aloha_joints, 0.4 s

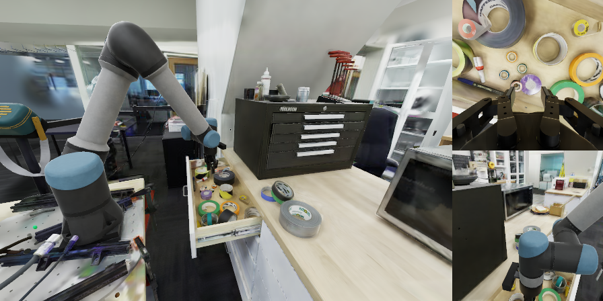R joints -168 -62 115 -143 -90 5, 495 245 19, 0 1 -100, 13 -99 -1, 43. Camera 194 -533 462, 43 83 -36, 89 -45 2
[-2.929, -1.076, 2.007, -2.503, -1.568, 0.084, 0.50]

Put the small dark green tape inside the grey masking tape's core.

[-2.892, -0.827, 1.944, -2.683, -1.576, 0.057, 0.50]
